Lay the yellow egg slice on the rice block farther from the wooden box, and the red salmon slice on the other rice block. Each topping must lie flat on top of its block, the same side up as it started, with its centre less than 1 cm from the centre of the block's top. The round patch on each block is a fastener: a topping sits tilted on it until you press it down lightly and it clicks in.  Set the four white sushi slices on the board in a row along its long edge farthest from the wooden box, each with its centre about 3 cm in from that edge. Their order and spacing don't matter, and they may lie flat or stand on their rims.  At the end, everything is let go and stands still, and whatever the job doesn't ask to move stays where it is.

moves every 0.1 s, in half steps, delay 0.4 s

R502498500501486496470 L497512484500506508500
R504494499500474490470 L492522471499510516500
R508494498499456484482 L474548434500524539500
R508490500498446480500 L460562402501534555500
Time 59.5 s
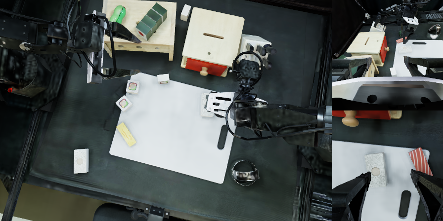C582 R547667275492595530599512489064 L489634300590544497509487599063

R509488502500432478500 L429572390506542570500
R509486504499424476500 L405572393514546579500
R507484505497418476500 L383556417523544583500
R507484503495414476500 L371542436531540583500
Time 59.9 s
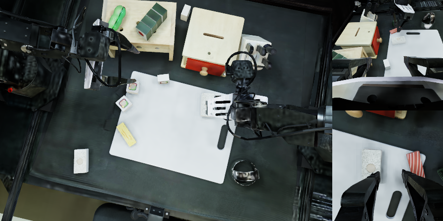C582 R549667275494596529599503512035 L486641293581558490519491598063

R503484504494414479500 L377518468535534572500
R503486504494414481500 L389502486537530562500
R501486506494414483500 L424490499529520541500
R501486504493412485500 L451486502520512527500
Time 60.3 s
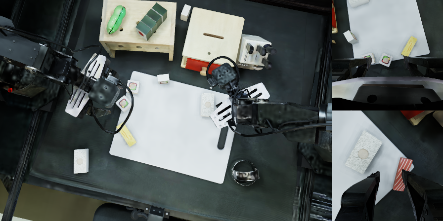C582 R553667277499597526579485560034 L467655276538590481547499589063

R503486504493412485500 L480488500511506512500
R505488503491412486500 L496490499505502503500
R504490501491412486500 L504492497
R506490501491412487500 L504492497
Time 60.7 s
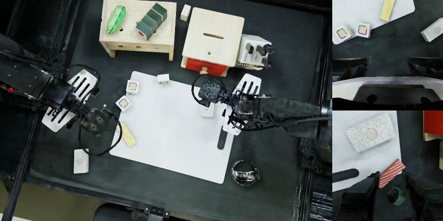C582 R554666279501598522528479594034 L448657273501600496560503580063

R506490501490410490500 L504492497
R508492500490410490500 L504492497
R513494502490412492500 L504494497
R512496500490412492500 L502496498
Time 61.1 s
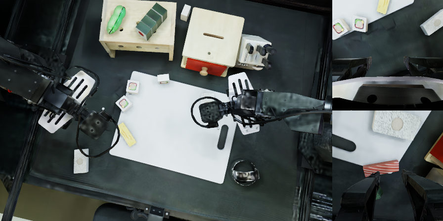C582 R554665280502598518466484593034 L446657274497600499561502579063

R512498500489412494500
R512498500489412496500
R514500499489416496500
R514502499489416498500
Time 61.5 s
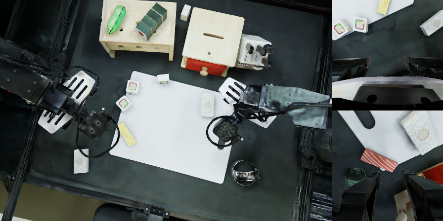C582 R553665280501599513418494556034 L446656274498600499561502579063

R512506498490426500500
R510508500490436500500
R504514499494462501500
R502522500496482501500
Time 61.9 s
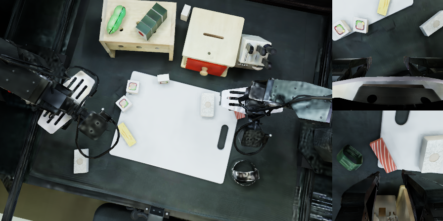C582 R554666279500600507400500500034 L446656274498600499561502579063

R502518500
R502510500
R502504502
R502504502
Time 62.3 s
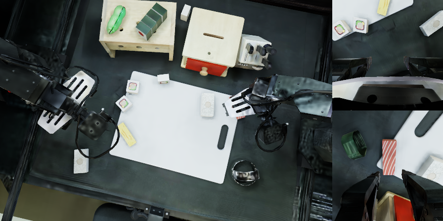C582 R554668277499600503407501463034 L446656274498600499561502579063

R502502500
hold
hold
hold
hold
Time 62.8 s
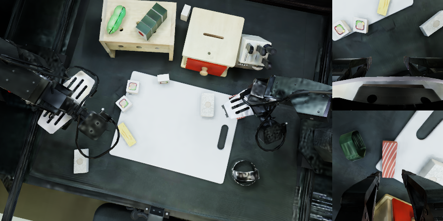C582 R554669277499600503408500461034 L446656274498600499561502579063

hold
hold
R503514495500506502500
R506528491500510500500
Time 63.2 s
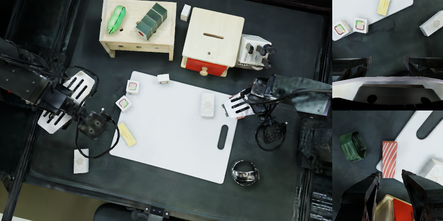C582 R555670277499600502407500462034 L446656274498600499561502579063

R504534491500510500500
R501534494
R499528494
R499520494
R499510494
R499504496
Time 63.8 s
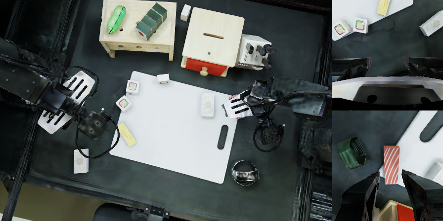C582 R556674277499600502406500467034 L446656274498600499561502579063

R499502496
R499500496
R497500496
R497500496
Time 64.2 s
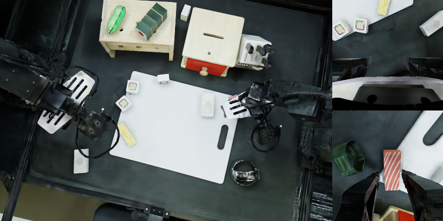C582 R556677277499600502406500467034 L446656274498600499561502579063

R497500496
hold
hold
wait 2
R500500500500500500480
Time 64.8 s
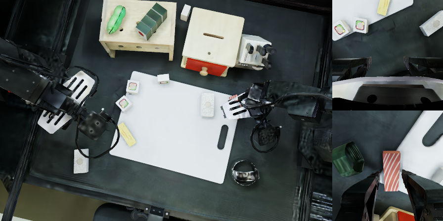C582 R556677276499600502406500467034 L446656274498600499561502579063

R500500500500500500480
R500500500500500500488
R500500500500500500491
R500500500500500500491
R500500500500500500491
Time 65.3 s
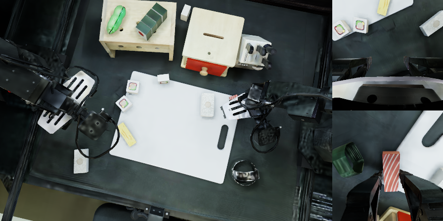C582 R556677276499600502406500467025 L446656274498600499561502579063

R500484500
R500468500
R485428505500512502490
R467398511501524504490
R431408522501536504490
R402430530501542504490
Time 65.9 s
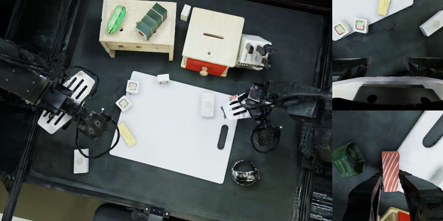C582 R556677276500600502406501467024 L446656274498600499561502579063

R391468534501538504490
R393492534500532502490
R425510523500520502490
R456518513500510502490
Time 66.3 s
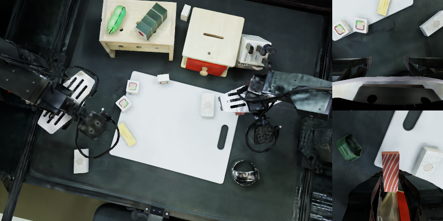C582 R550664279500600502401500484024 L446656274498600499561502579063

R477510507
R485498505
R486492503
R488492502
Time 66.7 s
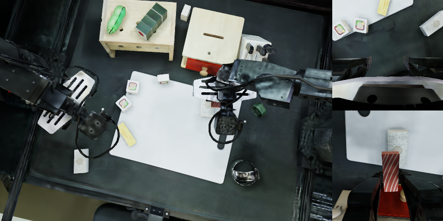C582 R536664284501600502400501501024 L446656274498600499561502579063

R490490502
R491490504
R492492502
R494494501
R496496501
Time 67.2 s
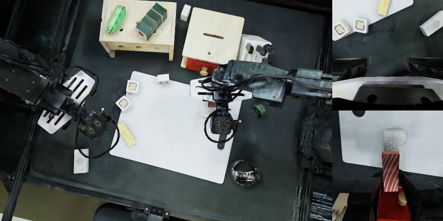C582 R535665284501600502400501502024 L446656274498600499561502579063

R498496500
hold
hold
hold
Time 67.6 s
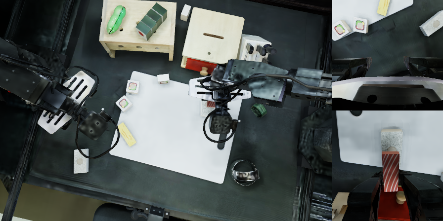C582 R534665285500600502400500502024 L446656274498600499561502579063

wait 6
R497506486
R494514471
R495528464
R499542465
R506548480
R512550489
R513542495
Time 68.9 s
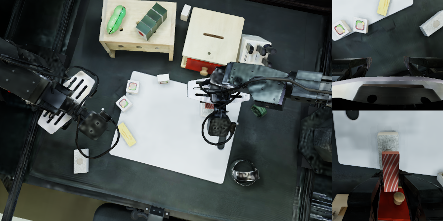C582 R532664283498600503400498503024 L446656274498600499561502579063

R514534497499500494490
R514526497
R514520497
R514518497499500494490
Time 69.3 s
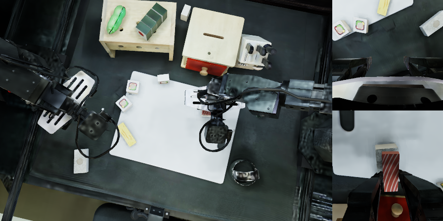C582 R531669279497600503400497502024 L446656274498600499561502579063

R514518497499500494490
R515518495499500494490
R512514498
R506508499
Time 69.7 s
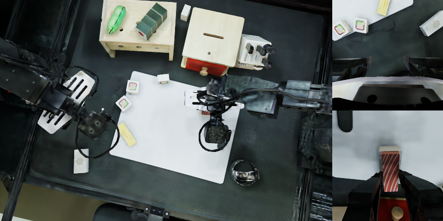C582 R531671279497600503400496502024 L446656274498600499561502579063

R506506499
R506506499
R504506499
R504506499
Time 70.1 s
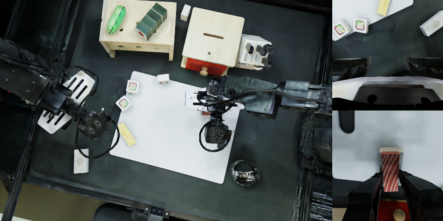C582 R531672279498600503400498502024 L446656274498600499561502579063

R504506499
R504506499
R504506499
R504506499
R504506499
R504504499
R504502499
R504498499
R504498499500500498518
R504498499500498498518
R504500499500500498513
R498496500
R496494501
R496494501
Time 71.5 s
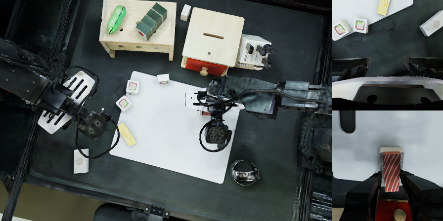C582 R532672279499600503400499502033 L446656274498600499561502579063

R496494501
R496480501
R496466501
R489442504
R476418511501498504500
R441424532501494506521
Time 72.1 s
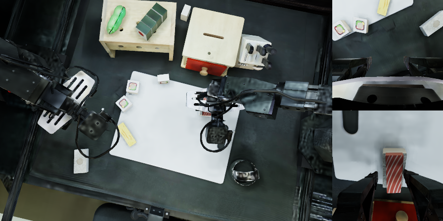C582 R533673279500600502400500502041 L446656274498600499561502579063

R415438552501488506521
R393466568501486504512
R389482578500486502500
R392492573500488502500
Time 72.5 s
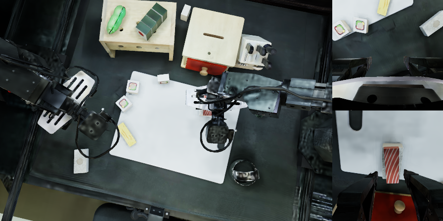C582 R531665279501600502400501501045 L446656274498600499561502579063

R400498569500488502500
R418504557501492504500
R433510550501494504500
R460516535
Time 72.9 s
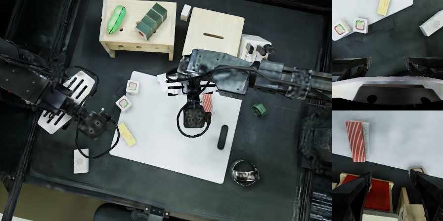C582 R513660289500600502400501493061 L446656274498600499561502579063

R480518520
R490506512
R492494510
R496488509
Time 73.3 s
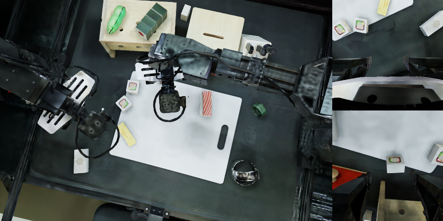C582 R500663297501600502401501488061 L446656274498600499561502579063

R496488509
R496488509
R496488509
R496488509
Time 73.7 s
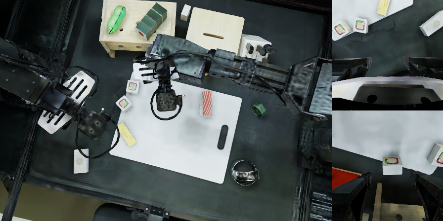C582 R499666298501600502401501488061 L446656274498600499561502579063

R495490507
R497490505
R498494500
R498494500
R498494500
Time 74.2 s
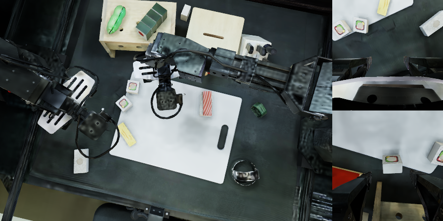C582 R499666299500600502401501488061 L446656274498600499561502579063

R498494500
hold
hold
hold
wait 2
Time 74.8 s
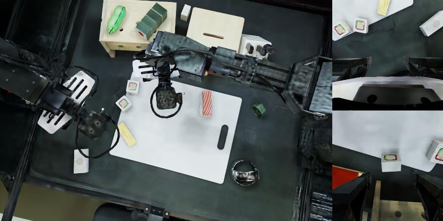C582 R498665299499600502401500488061 L446656274498600499561502579063

R498510500500496500500
R496522503500494500500
R498534500
R502548500
R506556499
R510558498499500494500
R512550498498500492500
R509542496499500494500
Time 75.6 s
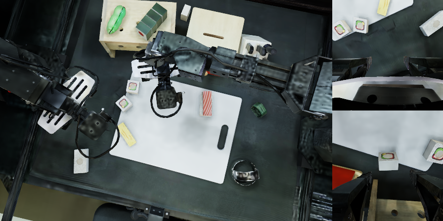C582 R497665299497600503401497485061 L446656274498600499561502579063

R511536496499500494500
R511532496497500495500
R511528496496500493500
R509528494498498492500
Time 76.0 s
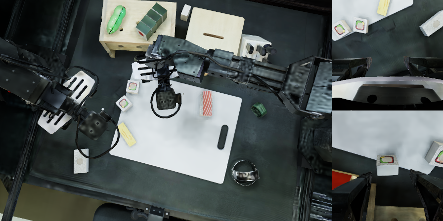C582 R496669300496600503401497485061 L446656274498600499561502579063

R509528494499500494500
R506518499
R504512497
R504508497
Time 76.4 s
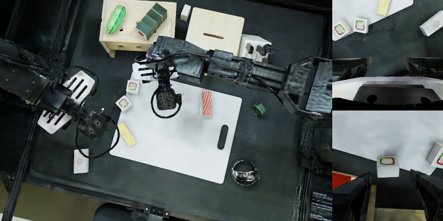C582 R497671299497600503401497485061 L446656274498600499561502579063

R502504498
hold
hold
hold
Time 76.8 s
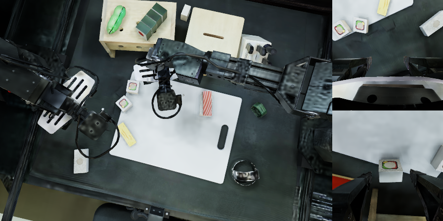C582 R498673299499600503401499485061 L446656274498600499561502579063

hold
R500500500500500500464
R500500500500500500464
R500500500500500500477
R500500500500500500491
R500500500500500500491
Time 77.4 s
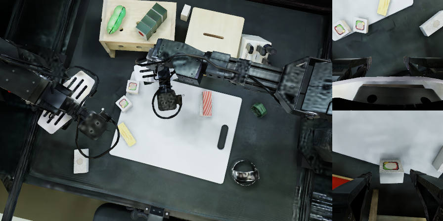C582 R498674299499600503401499485055 L446656274498600499561502579063

R500500500500500500491
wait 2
R500484498
R502468498
R509452464500504500490
R513436432500510502490
R519438384501516504490
R529454351501518504490
